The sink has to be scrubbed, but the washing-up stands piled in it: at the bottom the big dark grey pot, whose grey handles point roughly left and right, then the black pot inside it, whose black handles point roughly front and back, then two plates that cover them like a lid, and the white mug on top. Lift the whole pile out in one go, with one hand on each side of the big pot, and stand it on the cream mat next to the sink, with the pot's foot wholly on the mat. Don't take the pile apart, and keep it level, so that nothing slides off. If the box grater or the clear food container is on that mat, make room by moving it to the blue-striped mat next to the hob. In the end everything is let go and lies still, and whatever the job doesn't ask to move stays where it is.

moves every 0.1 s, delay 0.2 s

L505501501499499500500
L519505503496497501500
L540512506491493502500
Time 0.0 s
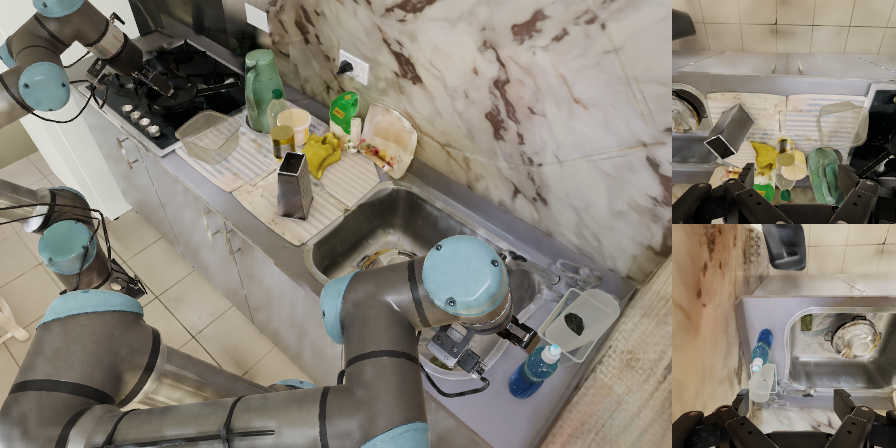C550 R561661336537587532429504571087 L397664493534588535426501568088

L566522508486489503500
L590535509481484505500
L611550508477480507500
L591543506482483506500
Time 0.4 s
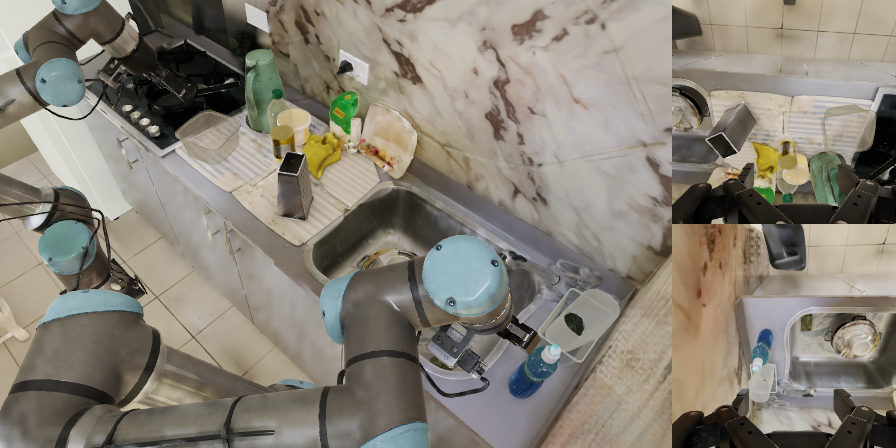C550 R561661336537587532429504571087 L406667494531590530423505564088

L600555503481481508500
L605568499481479511500
L584557498485483509500
L590569494485481511500
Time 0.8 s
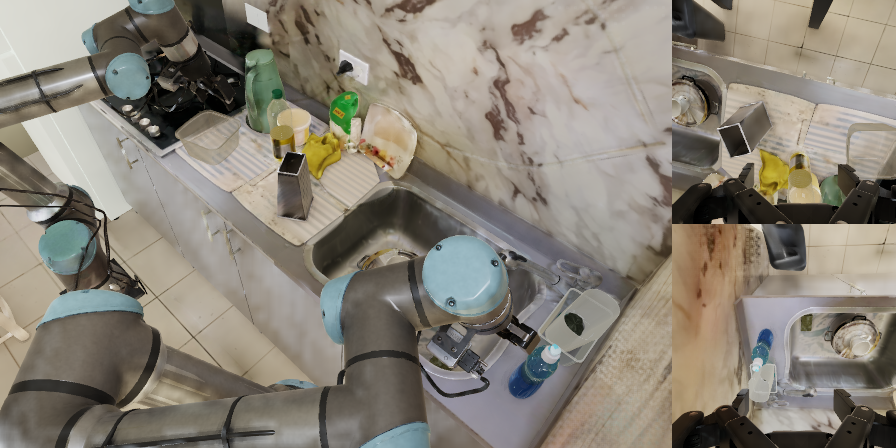C550 R561661336537587532429504571087 L429678496521596519414510550088

L589578490485480512500
L588584486486479513500
L579582485488480512500
L561567486491484510500
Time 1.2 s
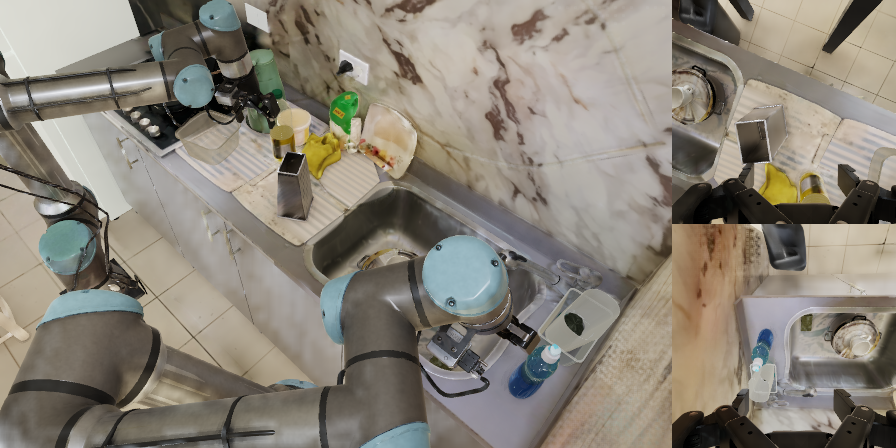C550 R561661336537587532429504571087 L454696495509599507406506532088

L540546490494489507500
L524528494497494504500
L513515496498497502500
L506507498
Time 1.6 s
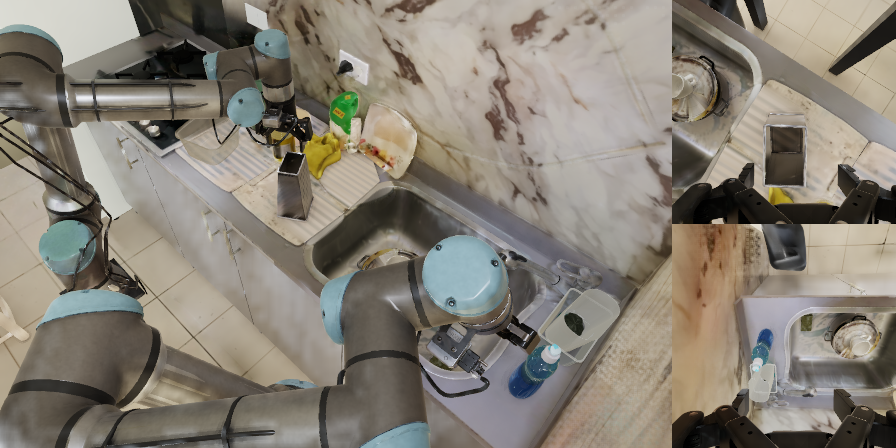C550 R561661336537587532429504571087 L468711492501600500402501520088

L503503499
L502501499
hold
hold
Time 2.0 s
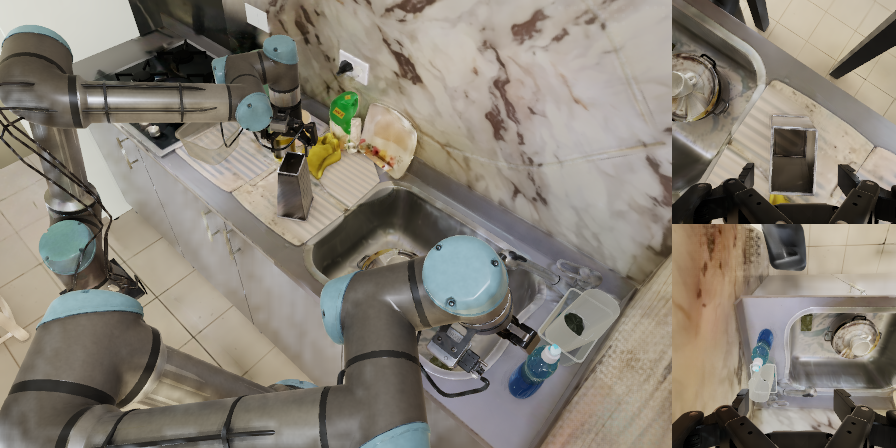C550 R561661336537587532429504571087 L469713491500600500402500519088

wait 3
L499506501
L499512501
L499518501500501500500
L499522501500502500500
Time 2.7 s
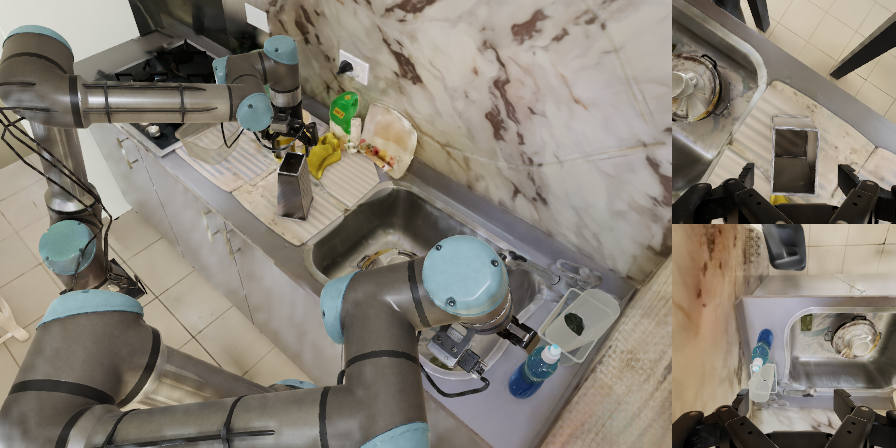C550 R561661336537587532429504571087 L470713491500600499402500519088

L499524501
L499525501500503500500
L498526501
L498525501
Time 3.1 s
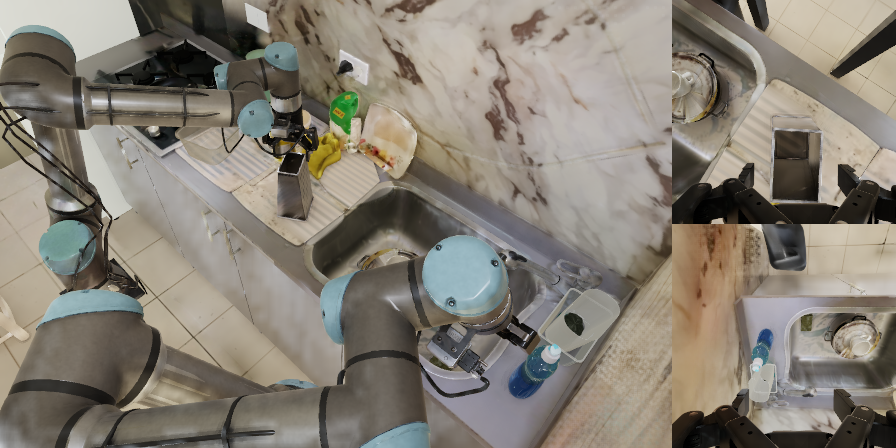C550 R561661336537587532429504571087 L470719491500600499402500520088

L498524501
L498522501500502501500
L498518501
L499515501
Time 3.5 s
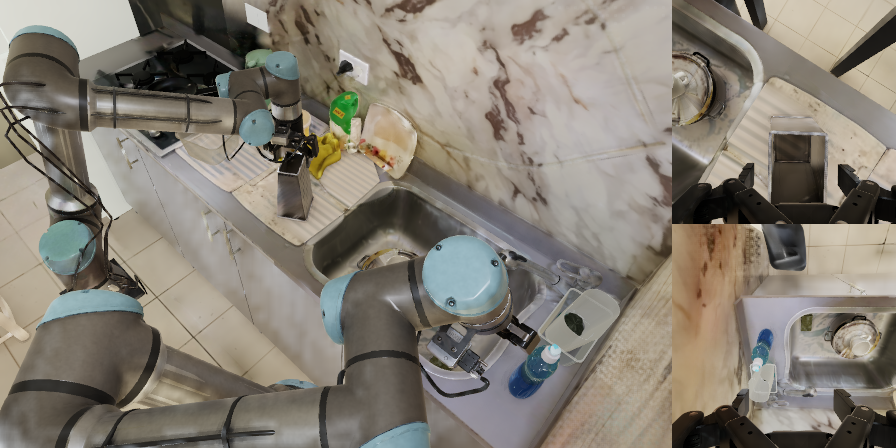C550 R561661336537587532429504571087 L470724491500600499402500522088

L499511501
L499509501
L499506501500500500460
L499504501500500500460
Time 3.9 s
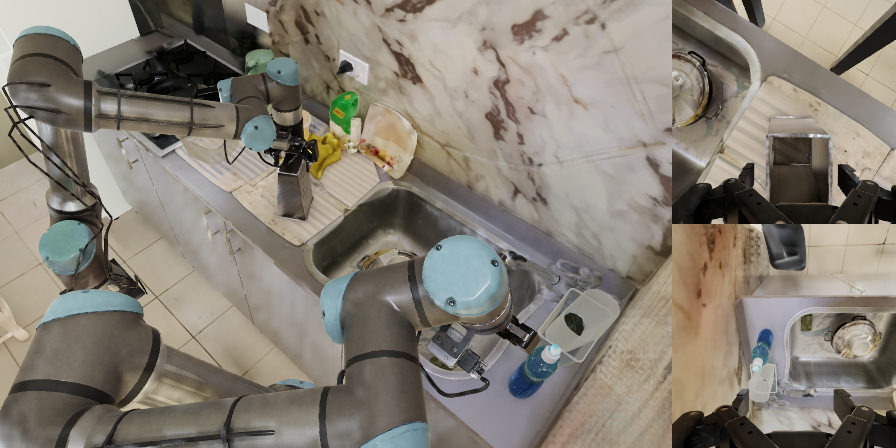C550 R561661336537587532429504571087 L470727491500600499403500523088

L498503501500500500460
L498502501
L498502501500500500460
L499501501500500500460
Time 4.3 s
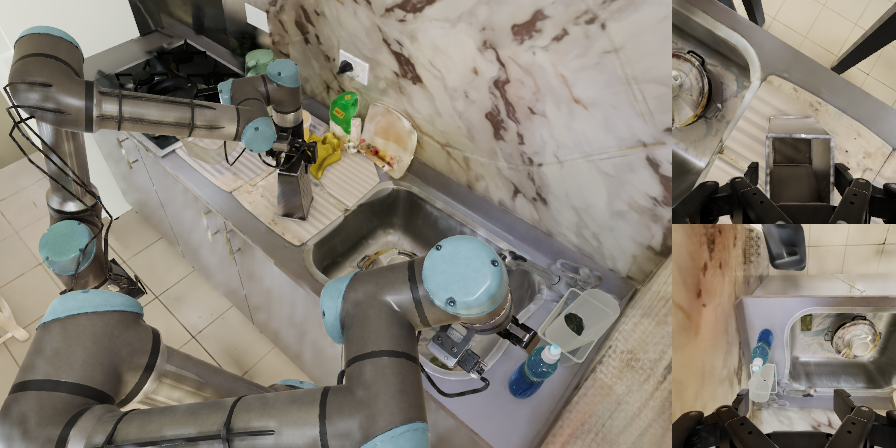C550 R561661336537587532429504571087 L470728491500600499403500523072

L499501501500500500460
L499501500500500500460
L499501500500500501460
hold
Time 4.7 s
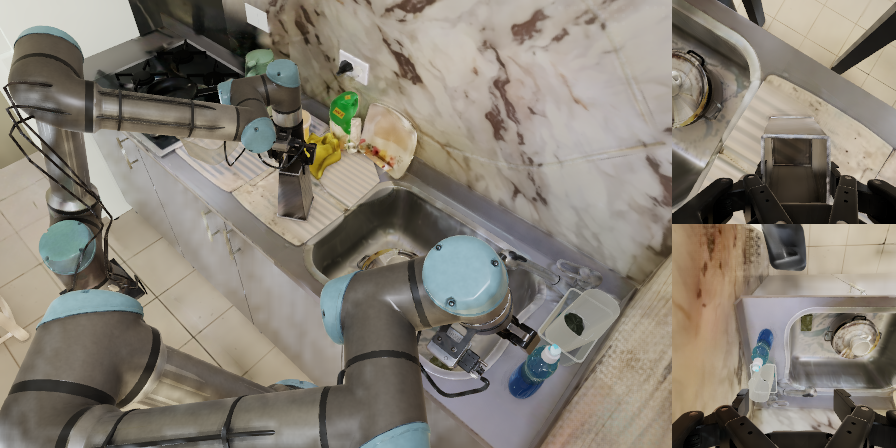C550 R561661336537587532429504571087 L470728491500600499403500523063

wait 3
L499499500
L499496500
L499490500
L499484500
L500479500
L500475500
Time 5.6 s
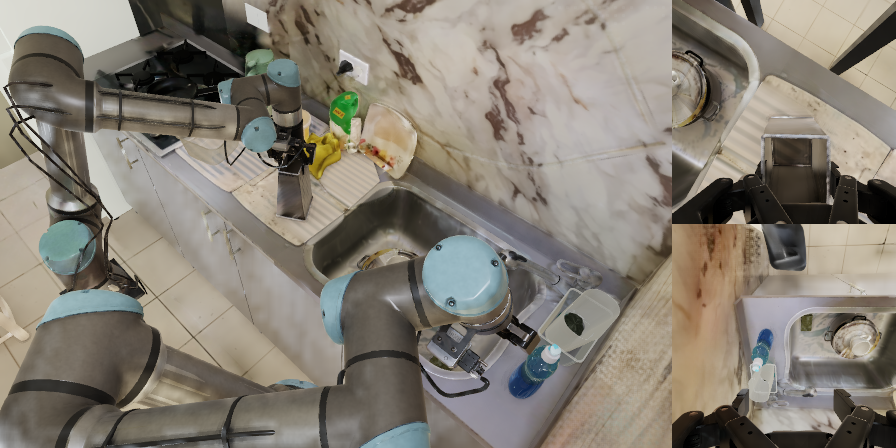C550 R561661336537587532429504571087 L469728491499600499403499523063

L500473500
L500479500
L501484500
L501490500
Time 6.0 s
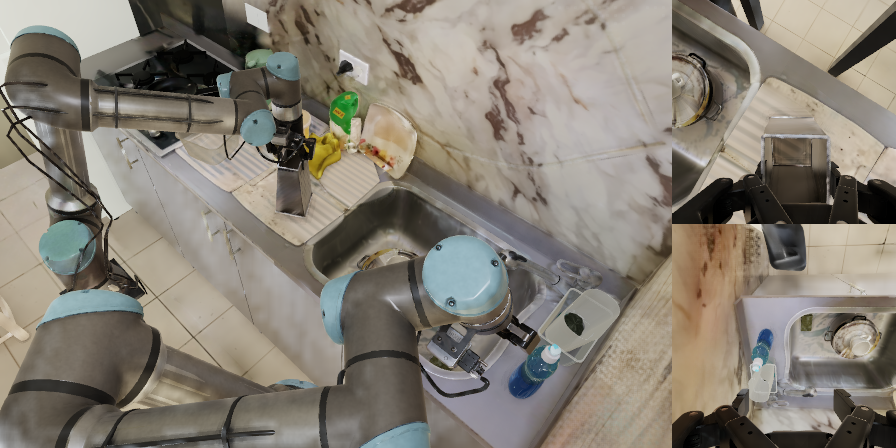C550 R561661336537587532429504571087 L469723491499600499403499523063

L501494500
L500496500
L500497500
L500497500
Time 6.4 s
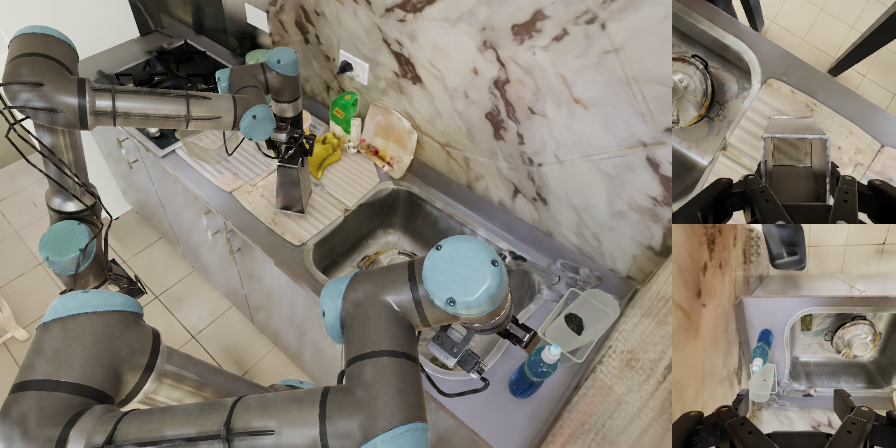C550 R561661336537587532429504571087 L469721491499600499403499523063

L500498500
hold
hold
hold
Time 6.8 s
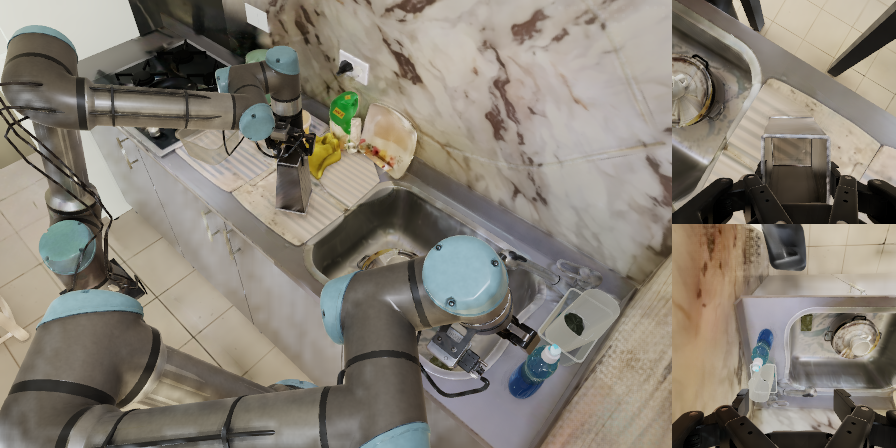C550 R561661336537587532429504571087 L469720491499600499403499523063

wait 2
L496501506500501500490
L486501522500503500490
L469501544500506500490
L448501568500510500490
L428501586500513500490
L411501596500515500490
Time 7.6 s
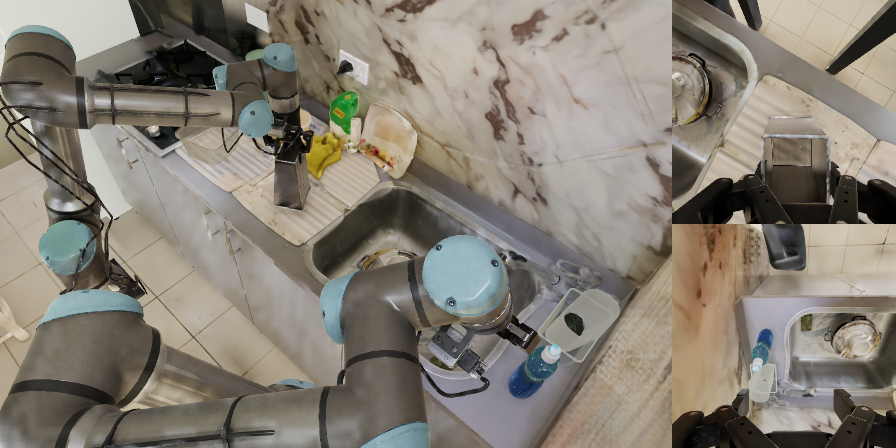C550 R561661336537587532429504571087 L465720498499600499403500526063

L427501576500512500490
L420501574500512500490
L420501568500512500490
L421501562500511500490
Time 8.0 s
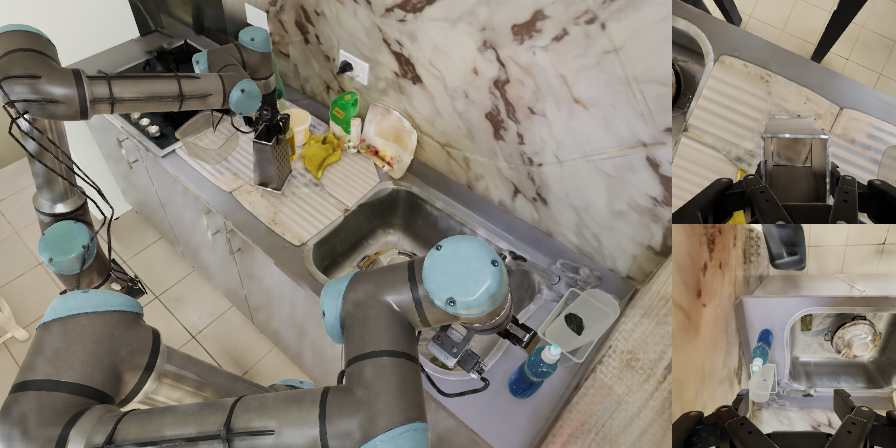C550 R561661336537587532429504571087 L447720519499600500407500537063

L433501550500509500490
L452501534500506500490
L470500520500504500490
L484500511
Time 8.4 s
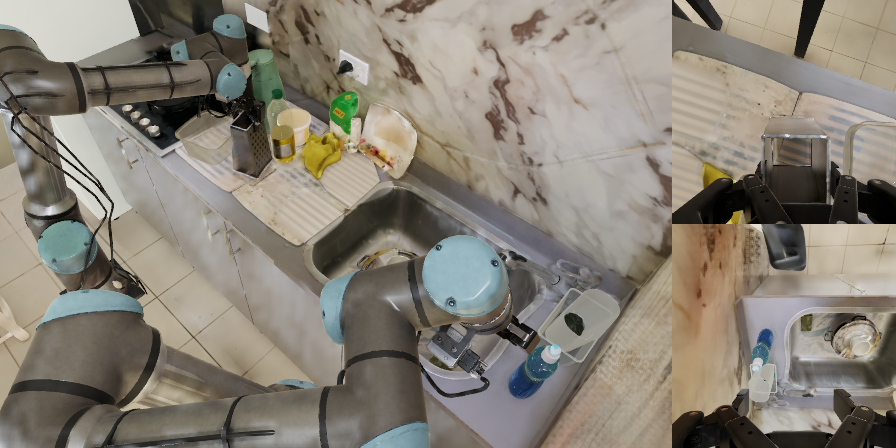C550 R561661336537587532429504571087 L430720532499600500410500545063

L492500505
L496501503
L497501501
hold
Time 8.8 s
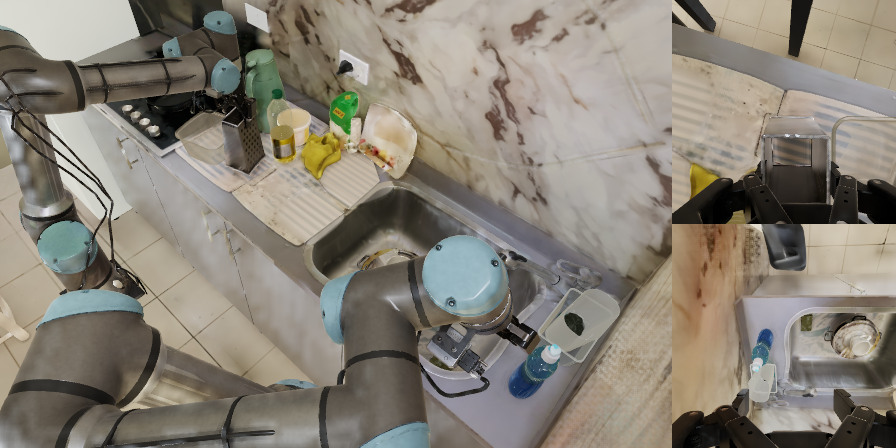C550 R561661336537587532429504571087 L426720535499600500411500546063

hold
hold
hold
hold
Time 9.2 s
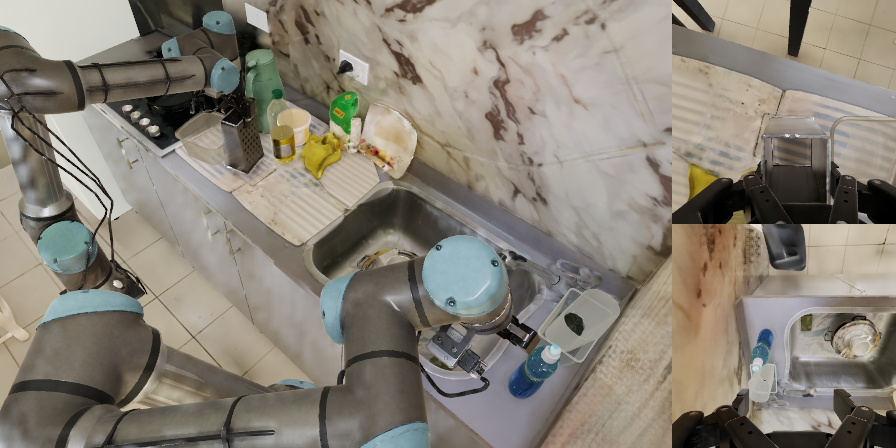C550 R561661336537587532429504571087 L425720535499600500411500546063

L501503505
L501506510
L501509515
L502511519
L502512521
L502513522
L502513521
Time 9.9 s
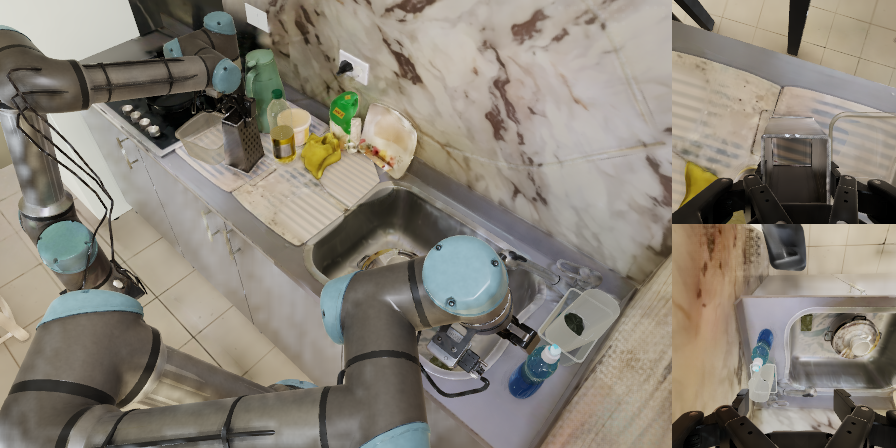C550 R561661336537587532429504571087 L426722539499600500411500546063

L501513517
L501514513
L501513509
L501512506
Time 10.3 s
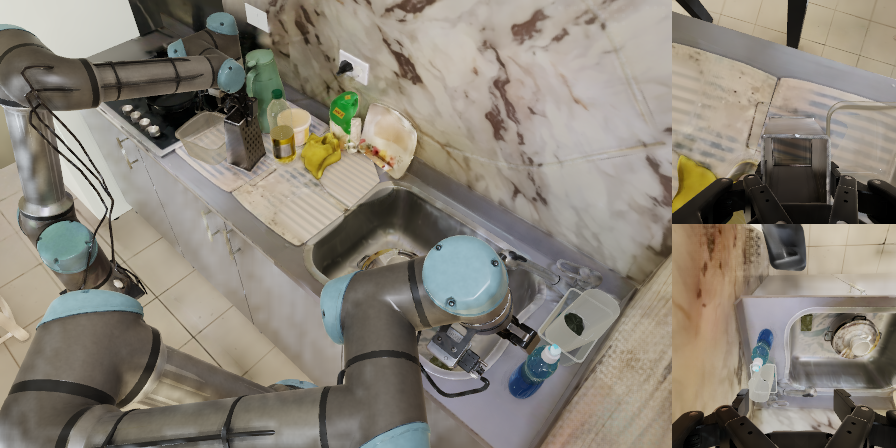C550 R561661336537587532429504571087 L426725543499600500411500546063

L501509503
L500508502
L500506501500500500525
L500505500500500500525
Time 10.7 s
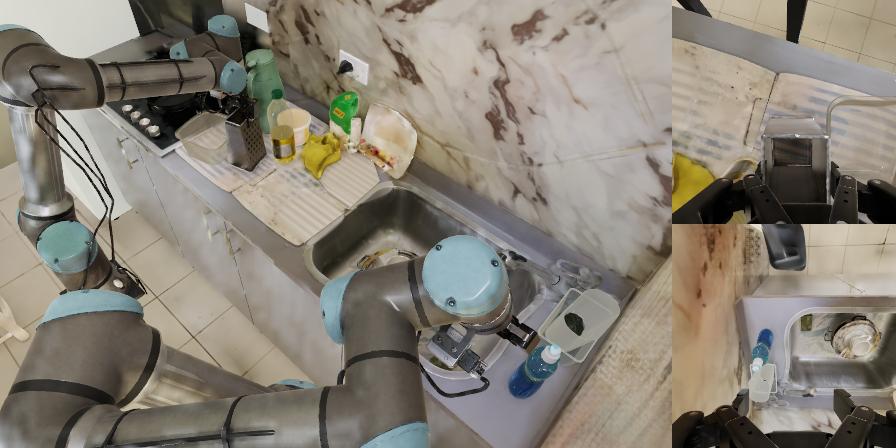C550 R561661336537587532429504571087 L426727544500600500411500546063

L500503500500500500525
L500502500500500500525
L500502500500500500525
L500502500500500500511
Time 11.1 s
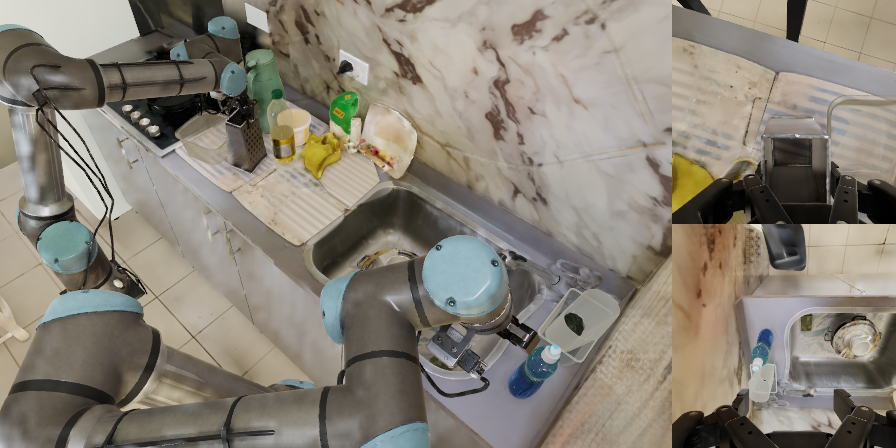C550 R561661336537587532429504571087 L426728545500600500411500546077

hold
hold
hold
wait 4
L500493500
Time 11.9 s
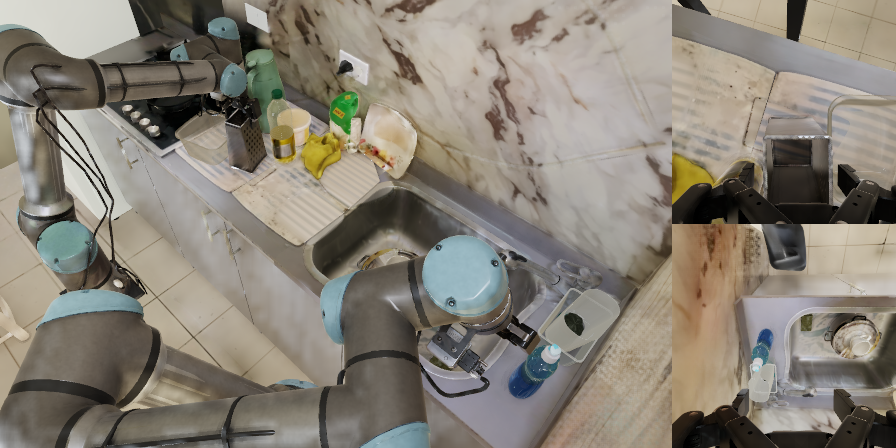C550 R561661336537587532429504571087 L426729545500600500411500546088

L500487500
L500481500
L500476500
L500474500
L500473500
L500477500
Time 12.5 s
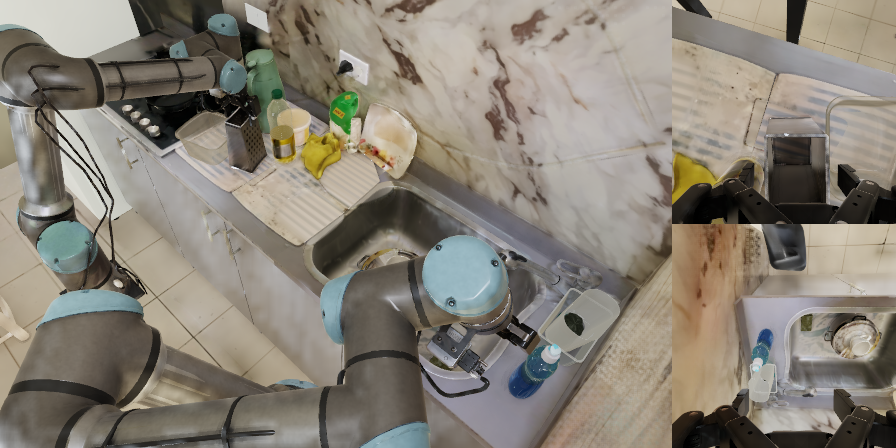C550 R561661336537587532429504571087 L426726544499600500411500546088

L499477499
L497477497
L496476496
L495475495
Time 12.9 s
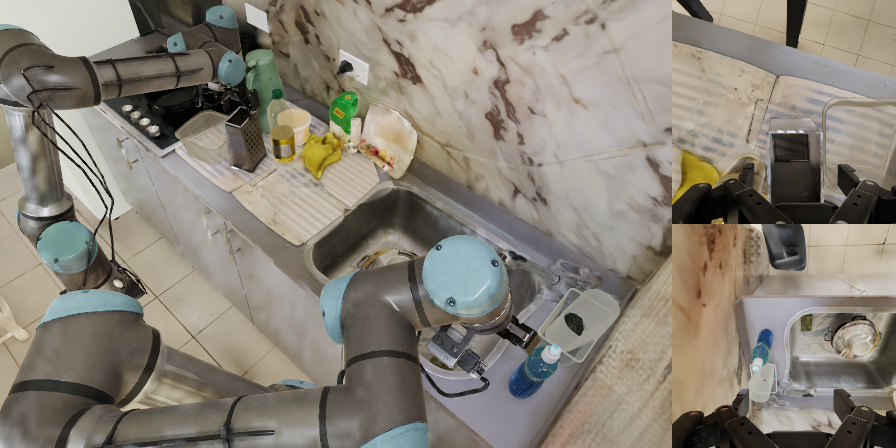C550 R561661336537587532429504571087 L426720544499600500411500546088

L495474494
L494474494
L495478495
L495478494
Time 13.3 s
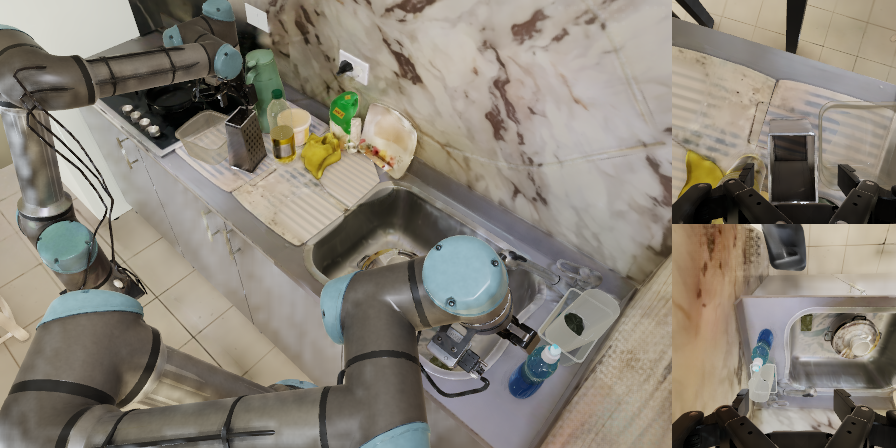C550 R561661336537587532429504571087 L425715543499600500411500546088

L494478494
L494477493
L493476493
L493475492
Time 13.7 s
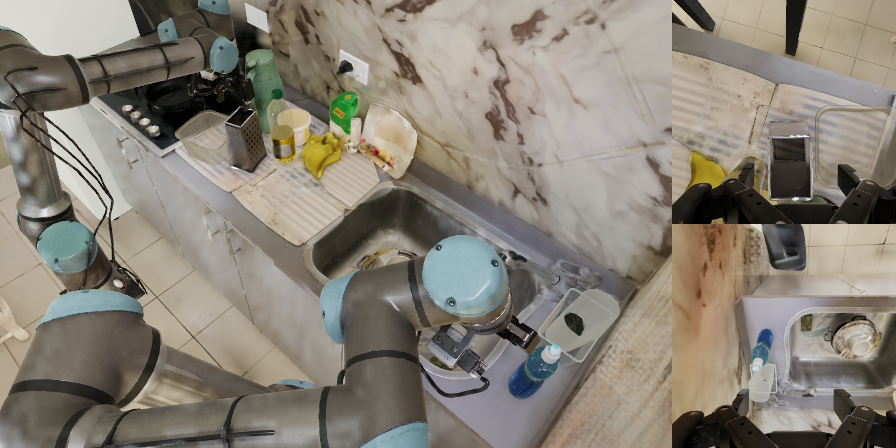C550 R561661336537587532429504571087 L423710542499600500411500546088

L493475492
L494479493
L496484495
L498489497
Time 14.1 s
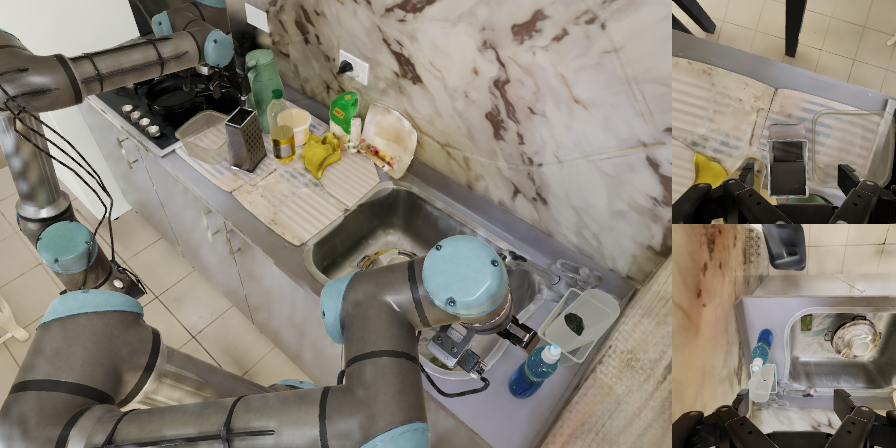C550 R561661336537587532429504571087 L422705540499600500411500546088

L499493498
L500495499
L500496499
L500497499
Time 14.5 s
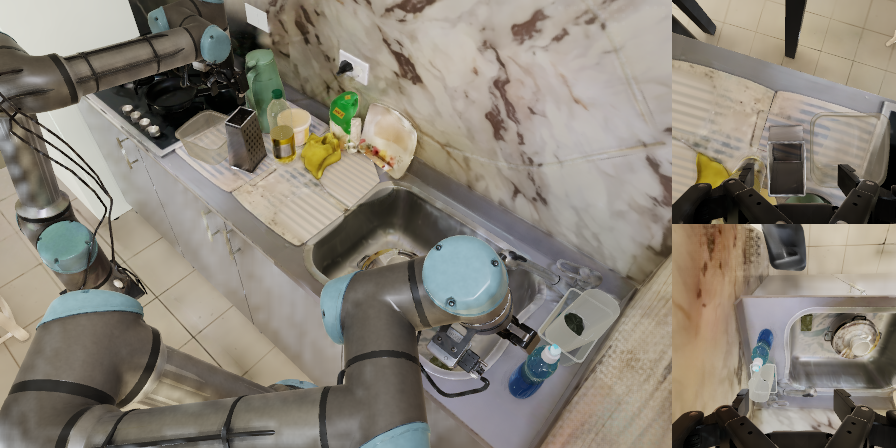C550 R561661336537587532429504571087 L421703539499600500411500546088

L500497500
hold
hold
hold
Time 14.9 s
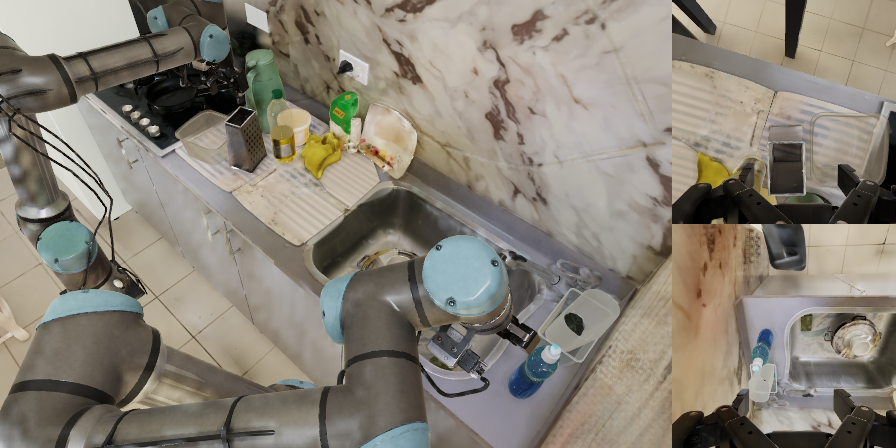C550 R561661336537587532429504571087 L421702539500600500411500546088

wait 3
L502502499
L507504499499498500500
L515508498499496500500
L525512496499493499500
L536517495499490499500
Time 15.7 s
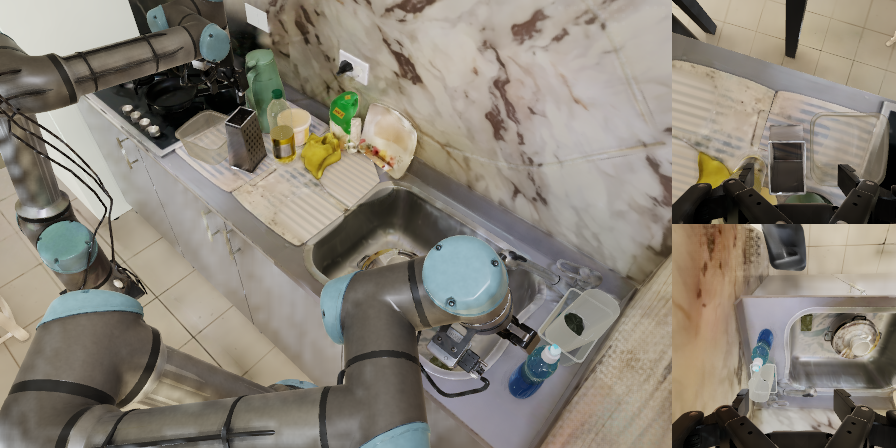C550 R561661336537587532429504571087 L421702539500600500411500546088

L546522492499487498500
L556527489499484498500
L565532485499482498500
L573536480499479497500
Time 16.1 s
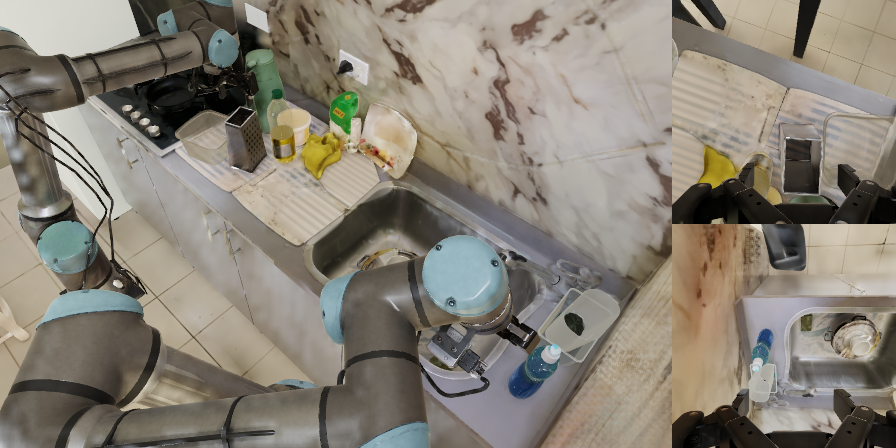C550 R561661336537587532429504571087 L430706538501600499407501538088

L580540475498477497500
L585544469498475497500
L589547463497474497500
L591550457497473497500
